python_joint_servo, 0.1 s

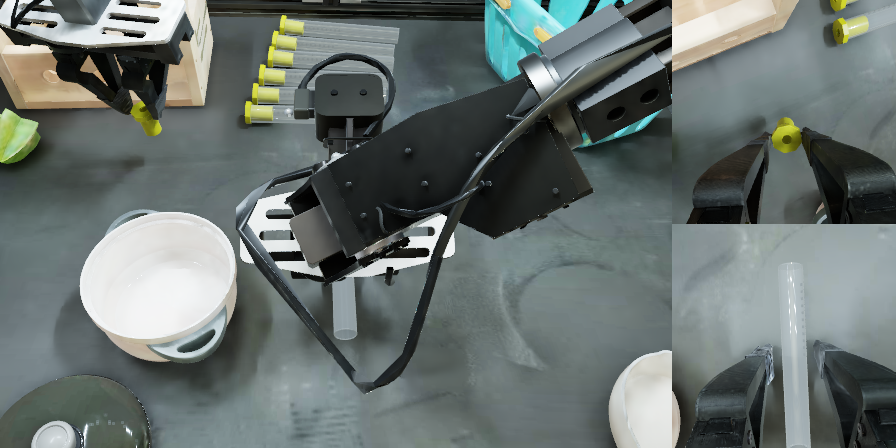R joints 9 31 2 -33 65 115, 27 -13 14, 50 1 -86, 3 -100 0, 29. L joints 23 -4 37 12 44 -61, 149 174 74, 21 -15 -96, -26 -96 10, 22. Camera -266 1 426, 62 -2 -78, 0 -100 2
right.servo_j([0.158, 0.549, 0.030, -0.578, 1.135, 2.005])
right.gripper.move(0.029)
left.servo_j([0.397, -0.075, 0.653, 0.204, 0.768, -1.065])
left.gripper.move(0.022)

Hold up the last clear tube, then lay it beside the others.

right.servo_j([0.158, 0.550, 0.030, -0.578, 1.135, 2.005])
right.gripper.move(0.030)
left.servo_j([0.395, -0.107, 0.669, 0.204, 0.772, -1.066])
left.gripper.move(0.000)
